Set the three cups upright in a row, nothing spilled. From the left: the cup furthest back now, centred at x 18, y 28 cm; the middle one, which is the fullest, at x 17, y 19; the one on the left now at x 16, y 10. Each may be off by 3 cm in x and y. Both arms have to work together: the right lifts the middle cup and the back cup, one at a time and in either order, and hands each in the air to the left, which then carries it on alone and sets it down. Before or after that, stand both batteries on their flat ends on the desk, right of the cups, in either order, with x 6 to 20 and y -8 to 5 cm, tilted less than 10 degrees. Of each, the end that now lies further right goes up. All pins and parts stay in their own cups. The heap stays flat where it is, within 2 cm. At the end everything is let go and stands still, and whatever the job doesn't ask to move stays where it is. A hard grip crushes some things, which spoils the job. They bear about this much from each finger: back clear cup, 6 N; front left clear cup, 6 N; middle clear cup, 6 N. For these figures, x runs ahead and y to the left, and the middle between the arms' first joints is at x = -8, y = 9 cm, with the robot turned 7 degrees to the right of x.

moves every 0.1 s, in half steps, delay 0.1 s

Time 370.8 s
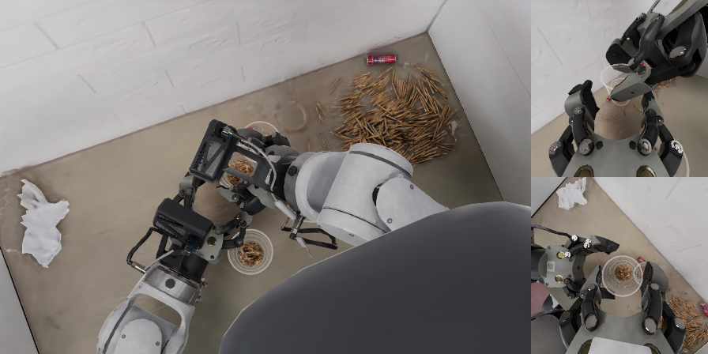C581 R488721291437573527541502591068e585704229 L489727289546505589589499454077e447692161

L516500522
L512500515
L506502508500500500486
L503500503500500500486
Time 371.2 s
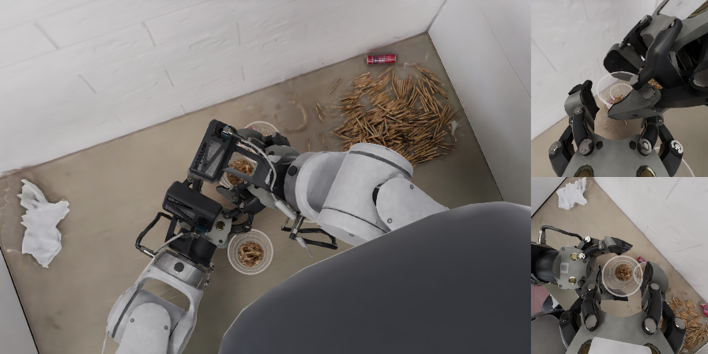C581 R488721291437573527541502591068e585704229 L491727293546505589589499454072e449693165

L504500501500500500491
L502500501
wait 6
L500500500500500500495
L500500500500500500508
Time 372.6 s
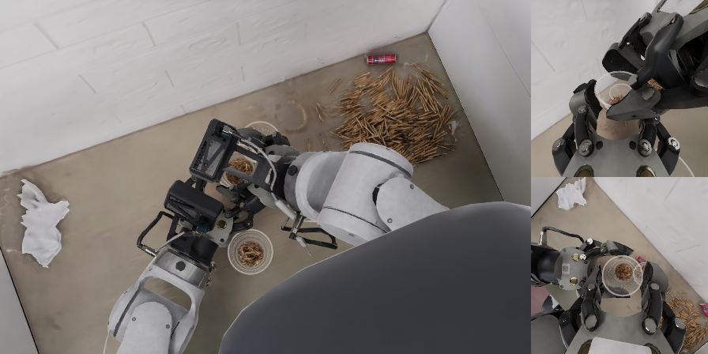C581 R488721291437573527541501591068e585704229 L492728292546505589589499454065e449693165

R500500500500500500510
R500500500500500500505
hold
hold
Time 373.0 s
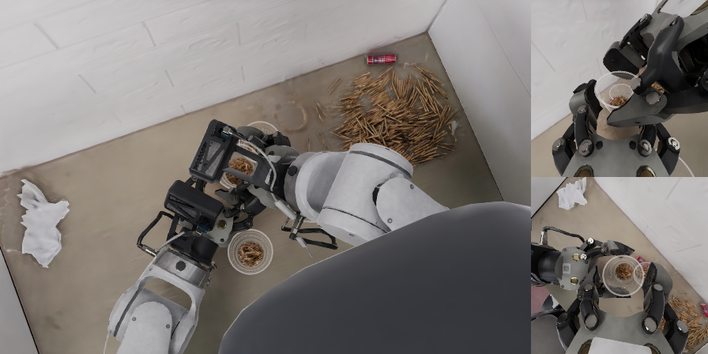C581 R488721291437573526540502591078e585704228 L492728293546505589589499454065e449693165

hold
R507488498501500503500
R514478496503500505500
R525466494504500508500
R530456491505502510500
R521472494504502506500 L484500484498496499500
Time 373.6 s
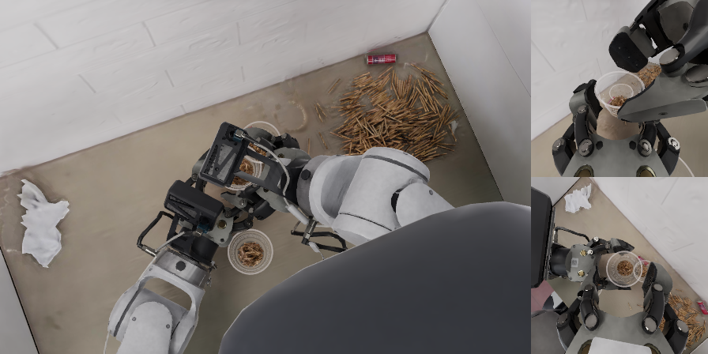C581 R491714289433569528540502592078e588703226 L492728293546505589589499454065e449693163

R509494499 L466500468497490501500
R503502503 L441504444495482503500
R503500503e511500512 L427504429493478502500
R506522521e512500521 L419506420491476501500
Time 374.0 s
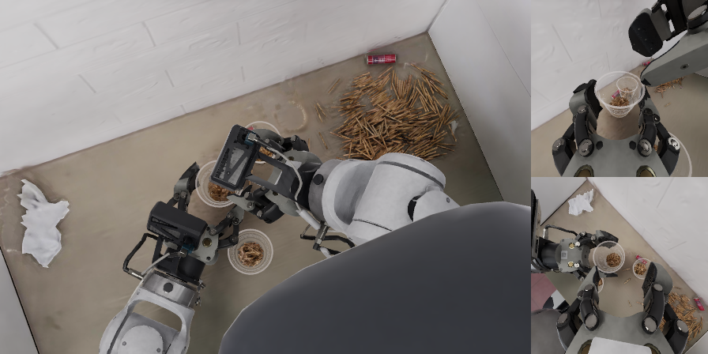C581 R492714289433568528541502591078e590703226 L481728283536508593593498464065e448688154

R506542538499500496500 L420504418491476501500
R513572557497502491500 L420504418491476501500
R513582570497502491500 L422504419491476503500
R515574562497502491500 L421504421491476503500
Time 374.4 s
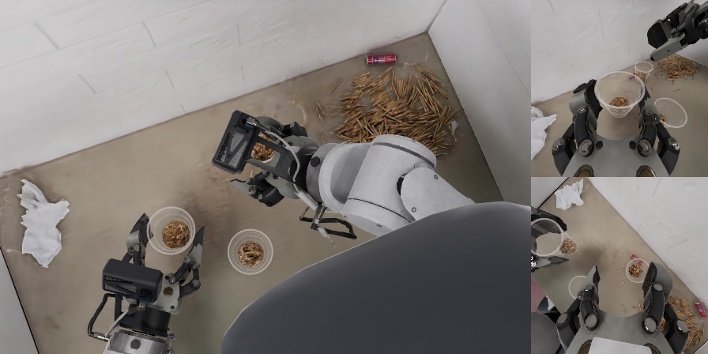C581 R493726298435571527540501592078e591703230 L464728267518514597598498482065e447677140

R511554550497502495500 L419504420491476501500
R505526529 L426524425491476501500
R506508513 L434542427491478501500
R503498505 L460570451493484502500
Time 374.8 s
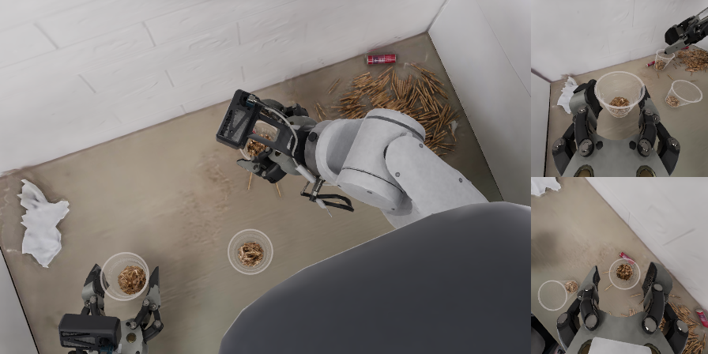C581 R494733304437573526540502592078e590703234 L450732252502519598600498498065e449669132

R503498505 L482590473496492501500
R501500504 L496574492
R501500504 L496552499
R501500503 L499528502
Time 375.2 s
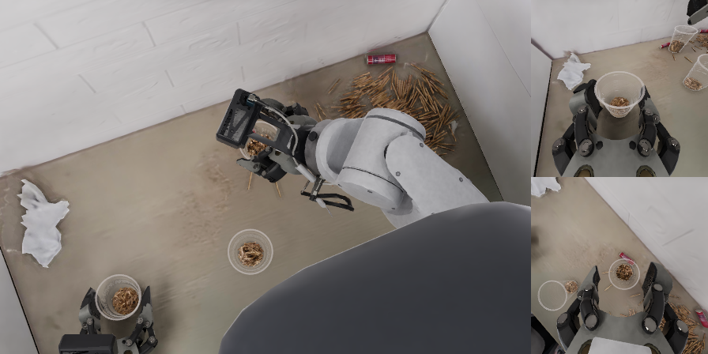C581 R494733304437573527540502591078e590703234 L447746248499521598600498502065e451673134

L502518501
L502508501500498500516
L502506501500498500515
L500502500500500500510
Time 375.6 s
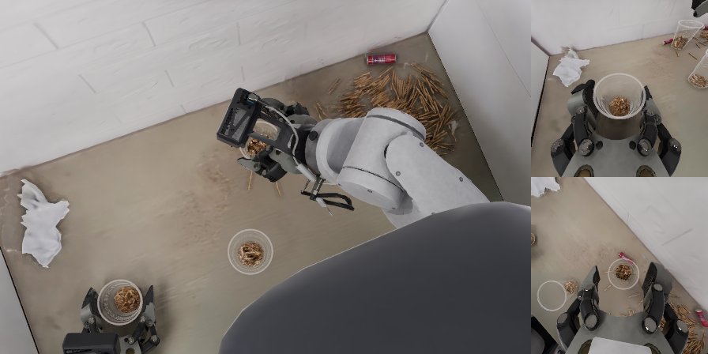C581 R495733304437573527541502591078e590703234 L447749248498521598600498503079e452675135

L500500500
hold
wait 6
R501516503 L500478500
R501534503 L500454500
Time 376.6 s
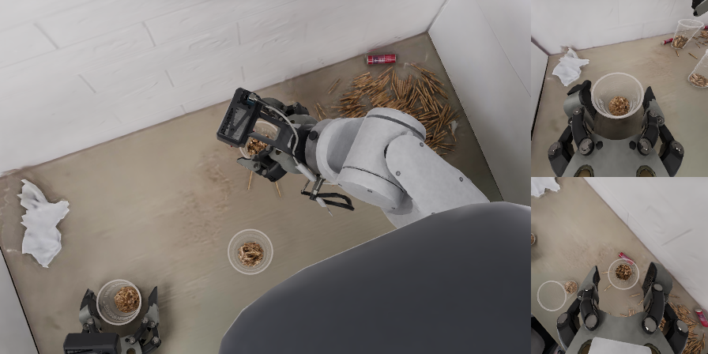C581 R494733304437572527541502591078e591703234 L447747249498521598600498502080e452673134

R506544502 L499426497
R505542497 L501412498
R504530495 L501424498
R502522494 L501442496
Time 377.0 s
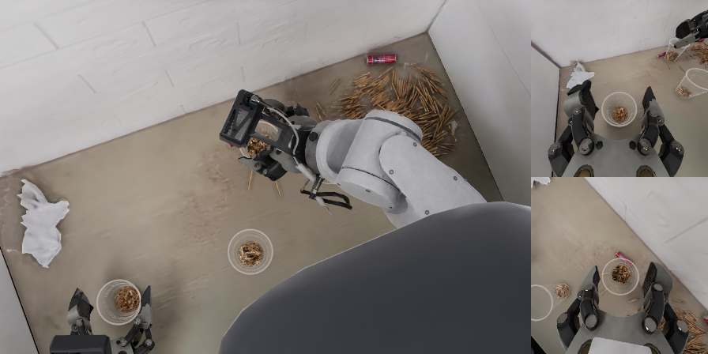C581 R495740305437573527541502591078e591703234 L447732249498520598600498502080e450666129

R499512496501498498487 L501472496
R499508496501498498487 L501492498
R499504496501500498492
R501504498
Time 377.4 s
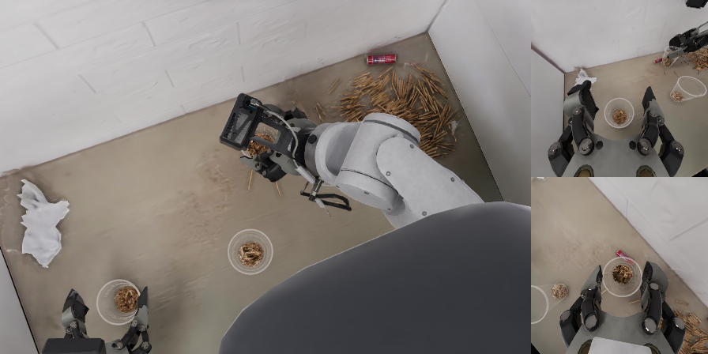C581 R495741305437573527541501591067e592703234 L447728249498520598600499502080e449663127

R501502496
R501502496
R499502496
hold
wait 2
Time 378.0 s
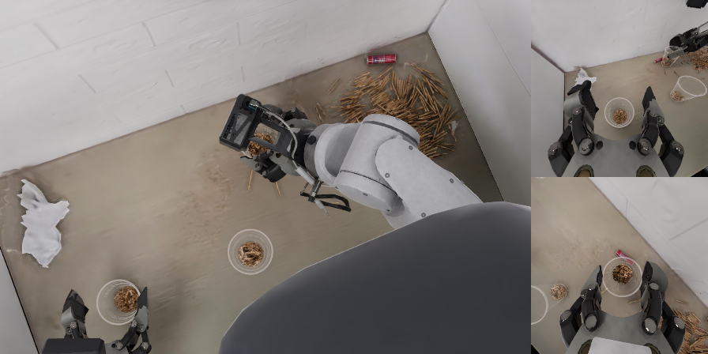C581 R495742305438573527541501591067e591703234 L447728248498521598600498502080e449664128

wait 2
R500496500500500500495 L522498518502508501495
R500490500500500500495 L544498534504516499495
R499472502499500502495 L570494555509526497500
R497454503499500502508 L586496565511532497500
R489430494 L590494572513534498500
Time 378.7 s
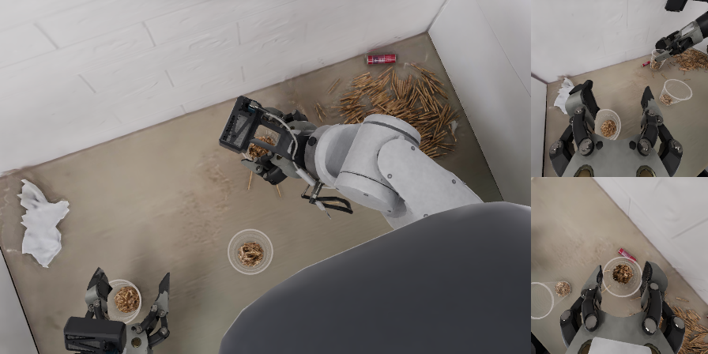C581 R495738303439575526540502591066e591703234 L460728258515516598599498485076e447670134

R480412483 L590494572511534497500
R465420459503498505500 L588494571511534497500
R456436443503498505500 L588492571511532497500
R463458447 L569494559511524499500
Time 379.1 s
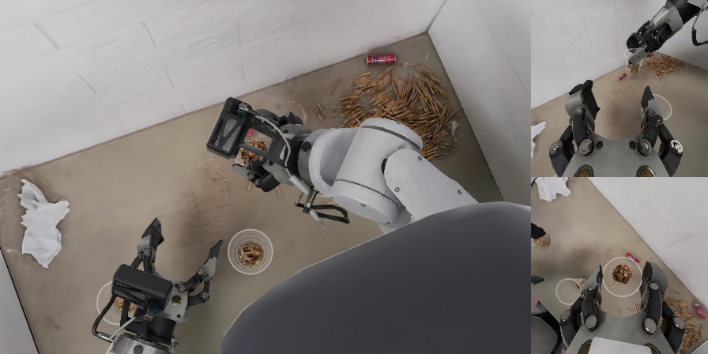C581 R491725296439574527541501591066e588704233 L478727272539508592592498461076e444680145

R472468463 L554494546509520499500
R488482485 L530498525504510499500
R493490496 L509498511
R499496504 L504502501
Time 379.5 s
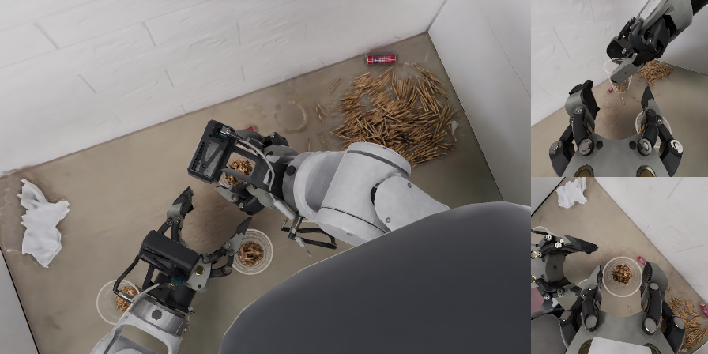C581 R487721291438574526540501592066e585704230 L484726277546505589589499454076e444686153

R499496504
R499494504
R499494504
R499496504
R499496504
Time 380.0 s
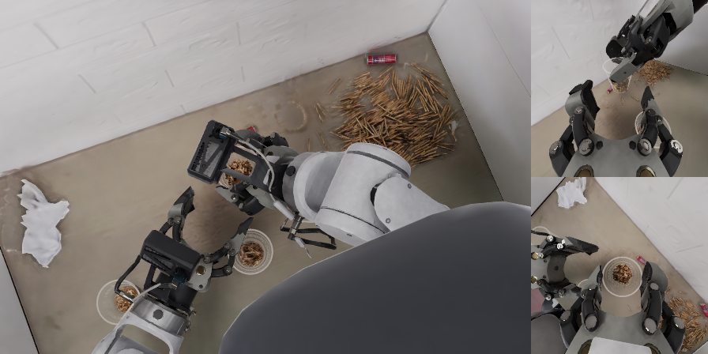C581 R487721291438574526540501592066e585704230 L485726278546505589589499454076e444686153

hold
hold
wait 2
L508502522
L515504543
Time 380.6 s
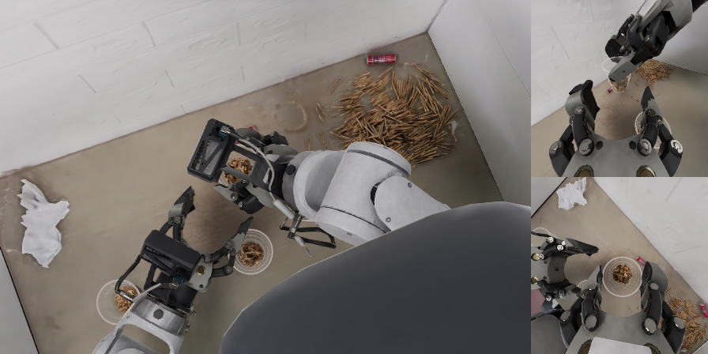C581 R487721291437573527540501592066e585704231 L485727279546505589589499454076e445687155

L522502554
L526502555
L523500546
L518500535
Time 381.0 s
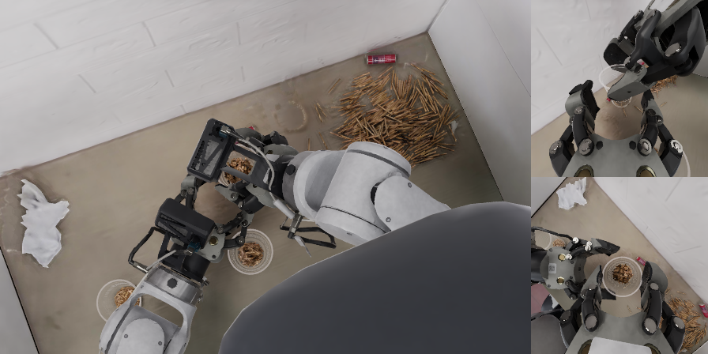C581 R487721291437573527540501592066e585704231 L490727289546504589589499454076e448692162

L512502521
L510502514
L504502506498502499487
L501500503498502499487
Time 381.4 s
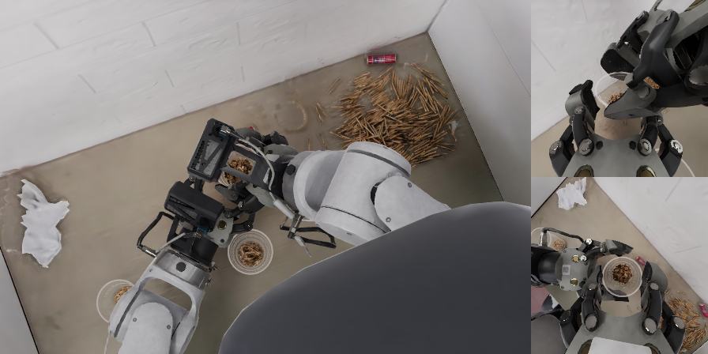C581 R487721291437573527540501592066e585704231 L492727293546504588589499454071e450694165

L497500501500500500492
hold
hold
hold
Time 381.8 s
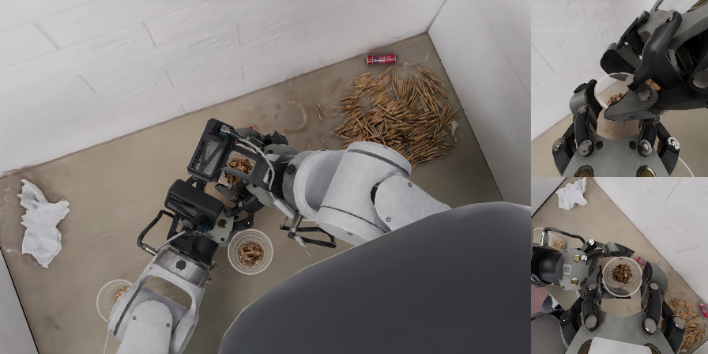C581 R487721291437573527540501592066e585704231 L492727293547504588588499453064e450694165

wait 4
L500500500500500500495
L500500500500500500495
L500502500500500500495
L500502500500500500508
hold
